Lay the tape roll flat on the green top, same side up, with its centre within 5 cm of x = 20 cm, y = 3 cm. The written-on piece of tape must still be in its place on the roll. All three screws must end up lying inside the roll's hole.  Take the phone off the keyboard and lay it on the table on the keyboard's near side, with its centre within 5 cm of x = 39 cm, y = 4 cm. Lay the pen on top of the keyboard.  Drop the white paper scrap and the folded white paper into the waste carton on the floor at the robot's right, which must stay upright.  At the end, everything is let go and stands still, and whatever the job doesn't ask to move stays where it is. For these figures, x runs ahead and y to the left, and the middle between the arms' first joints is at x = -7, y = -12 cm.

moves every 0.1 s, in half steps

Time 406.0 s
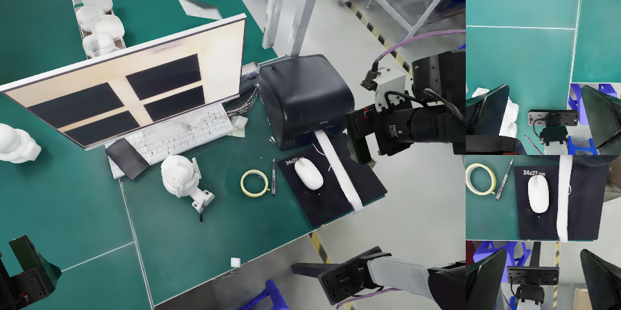C567 R572630308479587544591501542087 L410632241481589542592501539087

R480512498500496500500
R461526496502492501500
R422552493503482502487
R395562492508478502487
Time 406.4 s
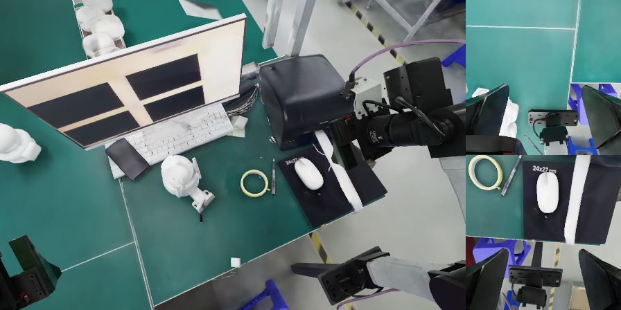C567 R564638306476590537587502549079 L410632241481589542592501539087

R379566494515478506482
R377568502518480508490
R380574511520482509485
R378574514520482509491
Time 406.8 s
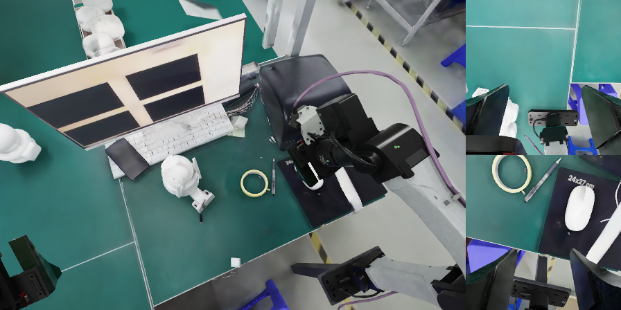C567 R545654302470589533577502564059 L410632241481589542592501539087

R374576517521484512486
R370584519518482512491
R370598519515482511486
R370602519513482510491
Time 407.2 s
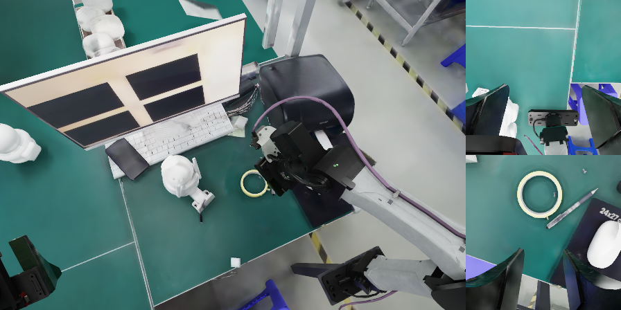C567 R527670300464588531567501574043 L410632241481589542592501539087

R378602517513484510488
R384602515513484510493
R418588516509490505494
R446574515504496500500
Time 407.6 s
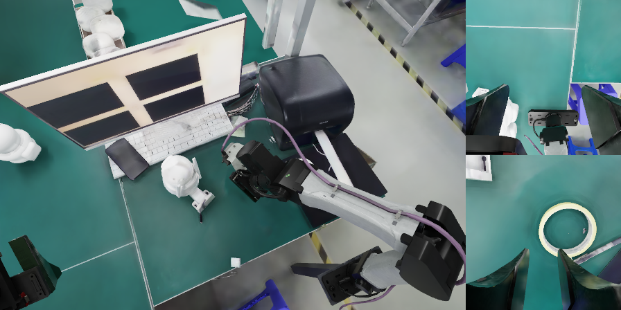C567 R512688300461588528559501581033 L410632241481589542592501539087

R471540516
R484516512
R491504509
R493502505
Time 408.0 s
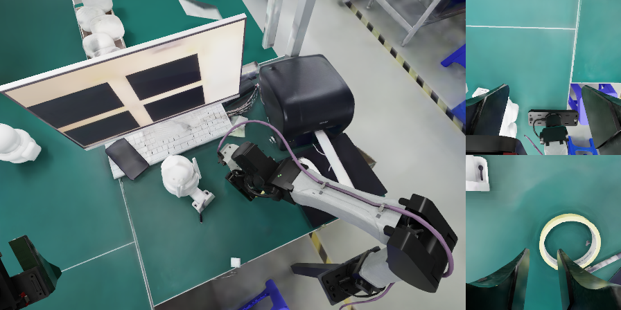C567 R510691302460587529559501581032 L410632241481589542592501539087

R496504503
R496504503
R497504501
R500506500
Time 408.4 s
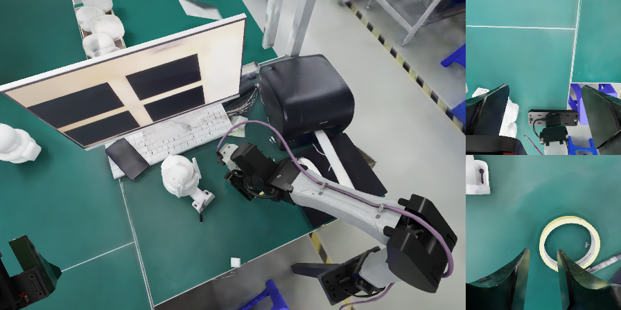C567 R509691302460587530559500580032 L410632241481589542592501539087

R500506500
R503506499
R501504498
hold
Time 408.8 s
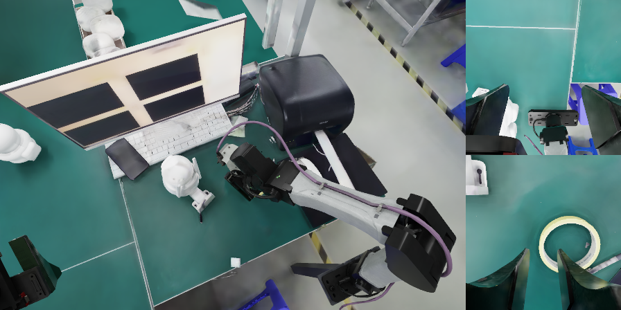C567 R510692302460587530560499580032 L410632241481589542592501539087

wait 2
R503518495494500494500
R506538490490500490500
R507548488487500486500
R510546487489500487500
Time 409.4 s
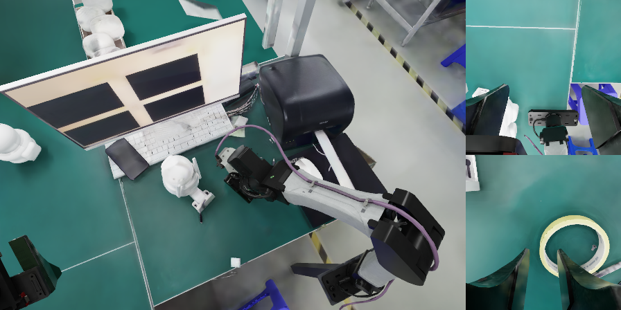C567 R510698301465590526560500580032 L410632241481589542592501539087

R509536489491500488500
R509530491491500491500
R507520495493500492500
R505508496496500495500
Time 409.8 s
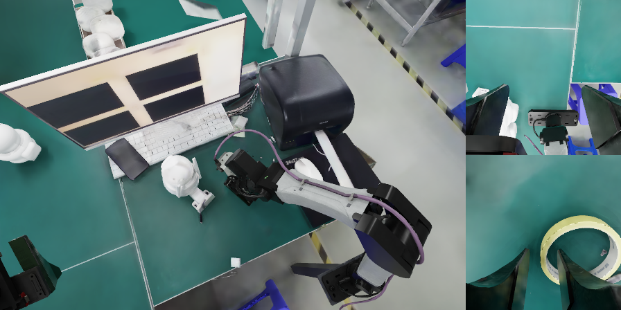C567 R511704300469592523560500580032 L410632241481589542592501539087

hold
R501494498
R503494499
R503494499
R501494498
R503494499
R501494498
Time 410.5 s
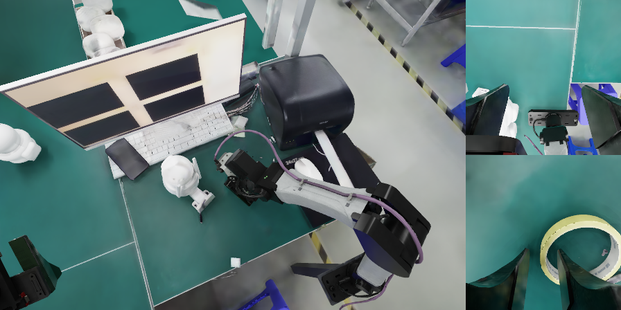C567 R512704299470593523560500580032 L410632241481589542592501539087

R500494500
R499494502
R497496501
hold
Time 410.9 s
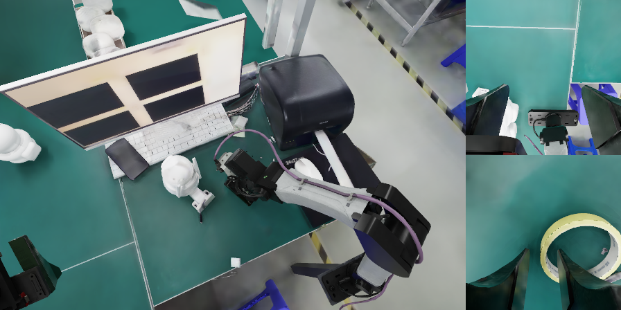C567 R512704299470593522560500580032 L410632241481589542592501539087

hold
R499498502500500500468
R499498502500500500468
R499498502500500500483
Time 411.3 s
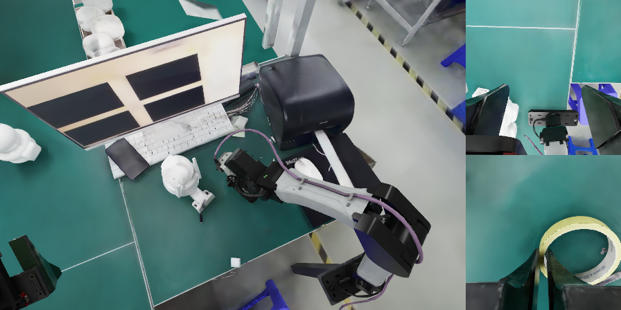C567 R512703299470593522560500580008 L410632241481589542592501539087

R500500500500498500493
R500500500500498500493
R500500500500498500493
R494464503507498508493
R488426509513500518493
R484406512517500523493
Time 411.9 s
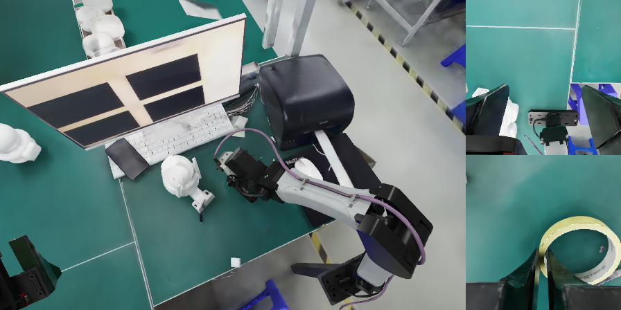C567 R511700300468592524560500580008 L410632241481589542592501539087

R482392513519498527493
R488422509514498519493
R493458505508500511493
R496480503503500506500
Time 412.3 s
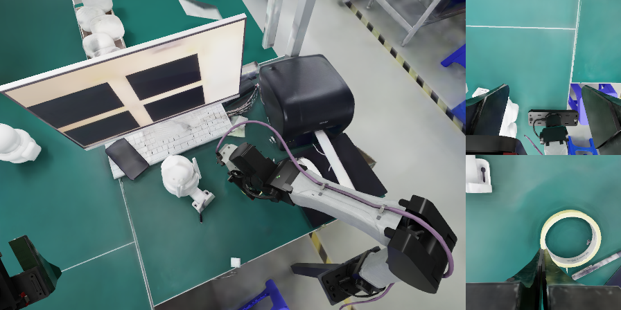C567 R509690301461587530560500580000 L410632241481589542592501539087

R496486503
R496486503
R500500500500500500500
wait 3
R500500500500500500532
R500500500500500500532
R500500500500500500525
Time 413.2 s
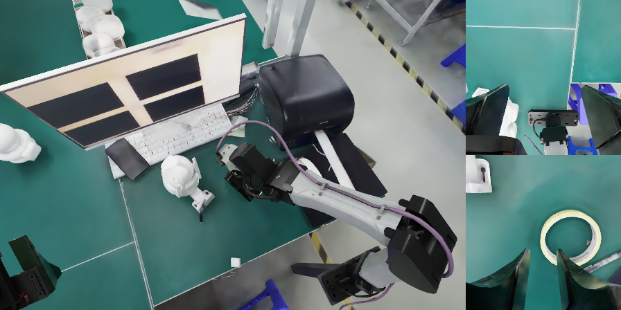C567 R509690301461587530560500580032 L410632241481589542592501539087

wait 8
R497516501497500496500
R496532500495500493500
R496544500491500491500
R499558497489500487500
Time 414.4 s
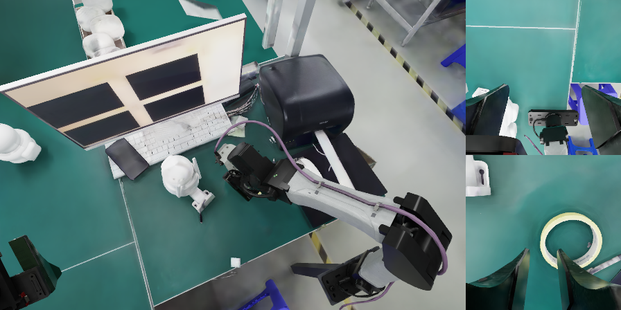C567 R509693301462588528560500580032 L410633241481589542592501539087

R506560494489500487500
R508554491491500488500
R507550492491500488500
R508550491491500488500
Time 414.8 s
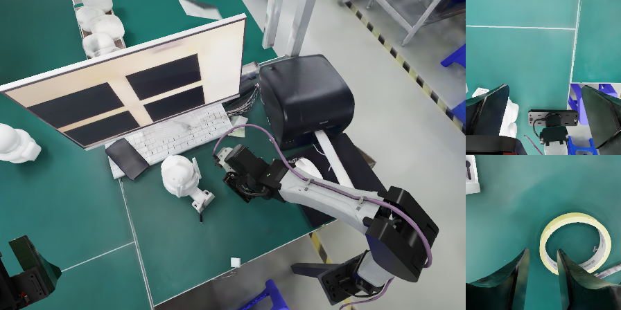C567 R510698301467591525560500580032 L410633241481589542592501539087

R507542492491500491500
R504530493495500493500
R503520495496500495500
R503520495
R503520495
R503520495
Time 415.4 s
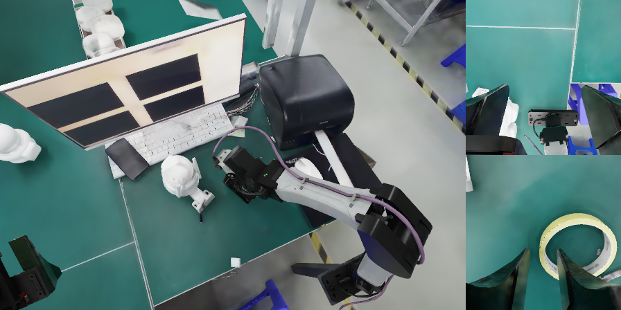C567 R510701301469592524560500580032 L410633241481589542592501539087

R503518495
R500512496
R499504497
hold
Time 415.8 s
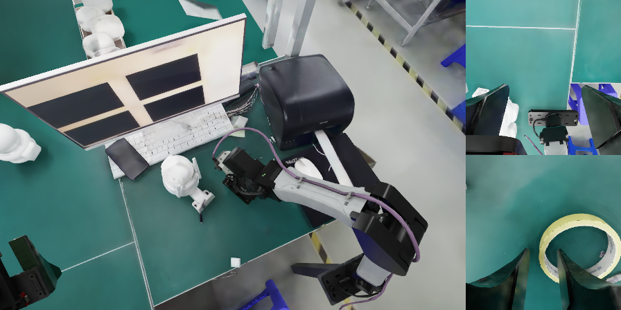C567 R510703300470593523560500580032 L410633241481589542592501539087

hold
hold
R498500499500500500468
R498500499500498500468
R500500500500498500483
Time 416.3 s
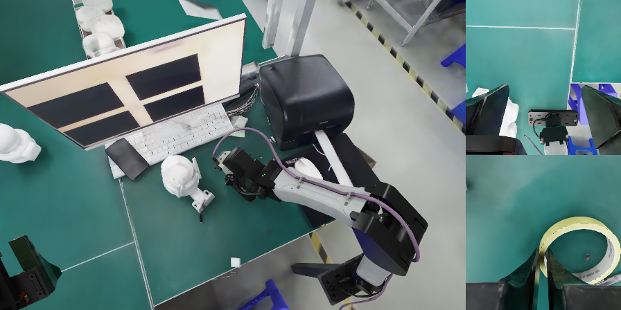C567 R510703300470593523560500580008 L410633241481589542592501539087

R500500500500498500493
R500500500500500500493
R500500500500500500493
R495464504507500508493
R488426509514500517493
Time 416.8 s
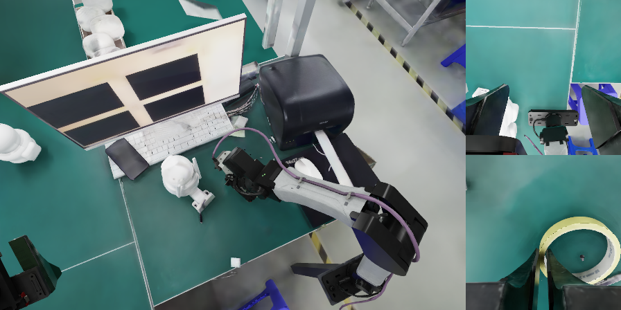C567 R510703300470593523560500580008 L410633241481589542592501539087

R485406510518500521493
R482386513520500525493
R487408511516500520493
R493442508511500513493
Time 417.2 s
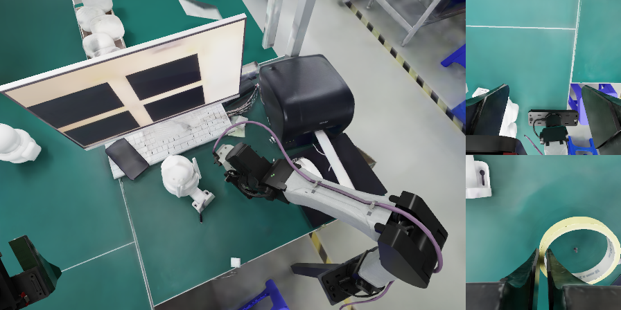C567 R508692301462588528560500580008 L410633241481589542592501539087

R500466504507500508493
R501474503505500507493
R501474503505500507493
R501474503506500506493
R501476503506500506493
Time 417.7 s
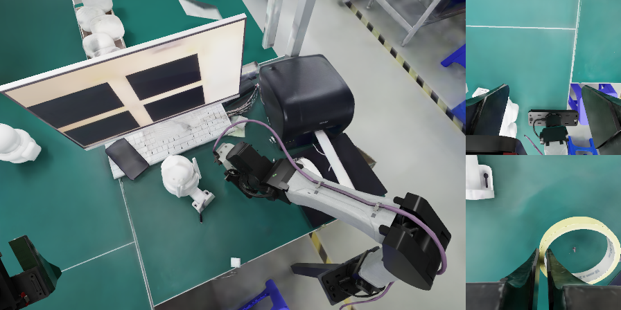C567 R508690302460587530560500580008 L410633241481589542592501539087

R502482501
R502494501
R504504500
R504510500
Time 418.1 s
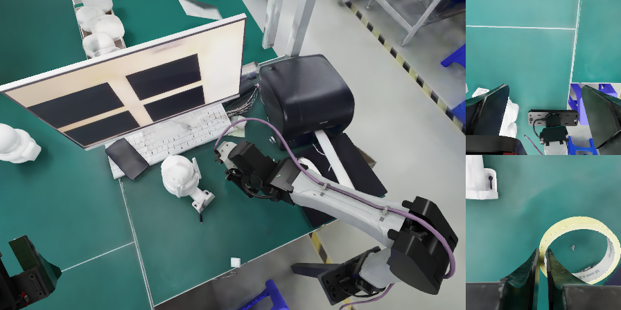C567 R508688302459586531560500580008 L410633241481589542592501539087

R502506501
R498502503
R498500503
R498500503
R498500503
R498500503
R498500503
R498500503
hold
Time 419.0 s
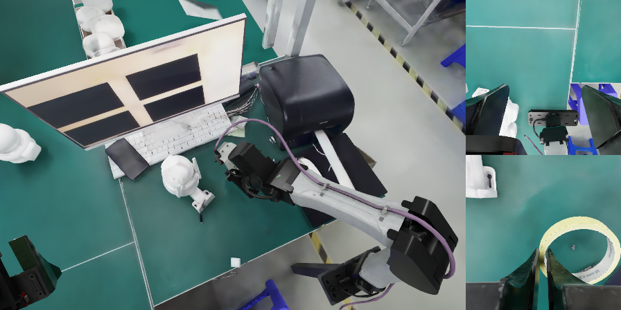C567 R508688301459586531560500580008 L410633241481589542592501539087

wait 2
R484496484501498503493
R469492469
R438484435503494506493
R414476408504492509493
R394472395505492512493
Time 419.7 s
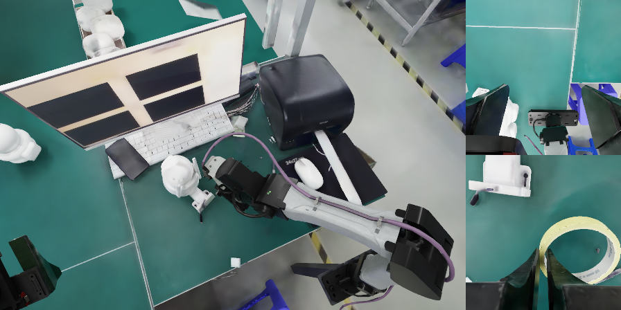C567 R499687290455585528553500585008 L410633241481589542592501539087

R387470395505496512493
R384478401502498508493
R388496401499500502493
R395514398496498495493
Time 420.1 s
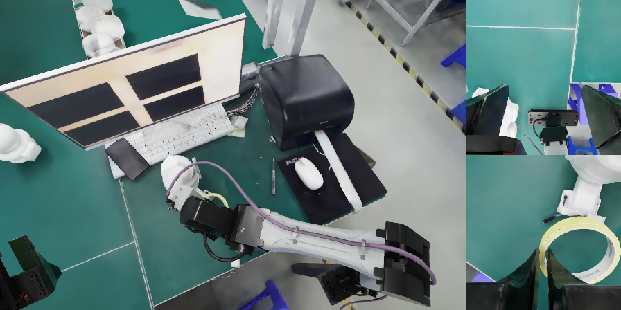C567 R478682271446580526545502589008 L410633241481589542592501539087

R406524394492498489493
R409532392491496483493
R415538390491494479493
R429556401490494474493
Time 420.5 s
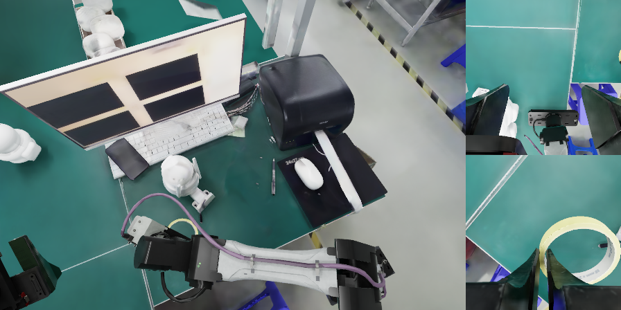C567 R459683253445582518538504593008 L410633241481589542592501539087

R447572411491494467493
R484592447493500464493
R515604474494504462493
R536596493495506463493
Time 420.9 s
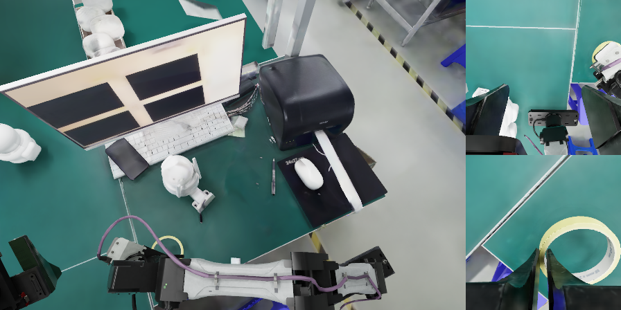C567 R451693245454587515535502594008 L410633241481589542592501539087

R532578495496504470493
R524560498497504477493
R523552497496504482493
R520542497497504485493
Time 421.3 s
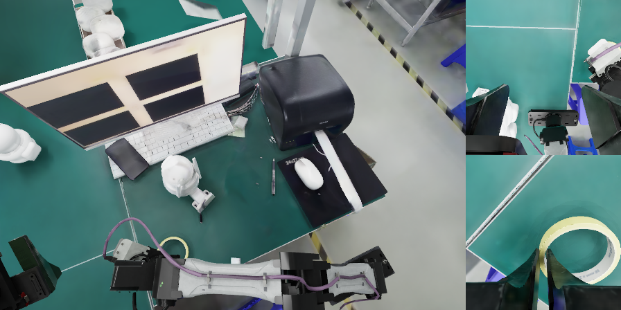C567 R453699245460590515535500594008 L410633241481589542592501539087

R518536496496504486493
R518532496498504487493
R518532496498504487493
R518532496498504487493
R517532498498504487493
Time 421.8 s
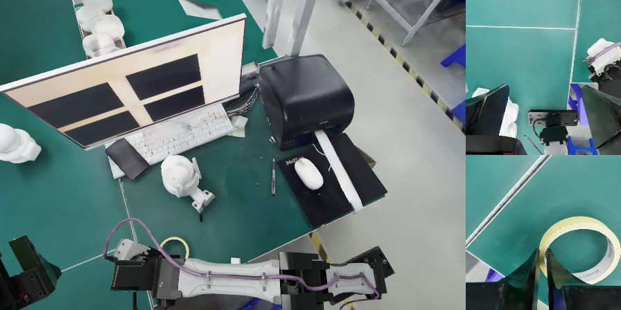C567 R454701245461591515536500593008 L410633241481589542592501539087

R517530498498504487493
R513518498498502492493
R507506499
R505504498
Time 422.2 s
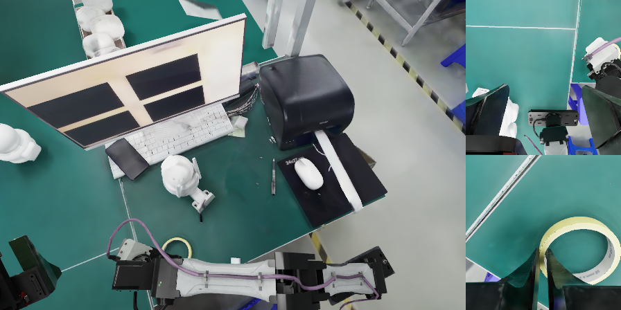C567 R455703245464592515537499593008 L410633241481589542592501539087

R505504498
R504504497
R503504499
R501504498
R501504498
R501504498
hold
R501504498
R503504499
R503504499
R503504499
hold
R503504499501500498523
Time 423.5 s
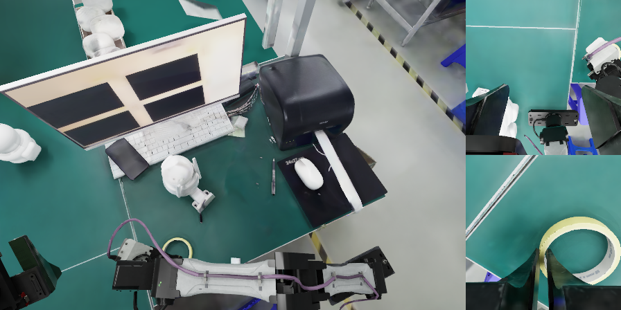C567 R455703244465592515537499593009 L410633241481589542592501539087

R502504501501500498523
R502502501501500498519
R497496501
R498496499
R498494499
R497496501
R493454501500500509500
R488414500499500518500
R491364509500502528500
